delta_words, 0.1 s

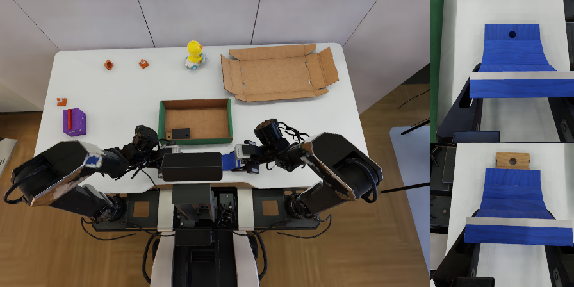R 64 797 195, -75 66 -4, -5 0 100, 54. L -111 797 187, 75 66 1, 3 -1 -100, 54. Camera 820, 0 95 31, 100 0 0

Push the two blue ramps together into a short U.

R left 11 up 1 near 1 tipaway 0 close 41 L right 10 up 1 tipaway 0 close 41
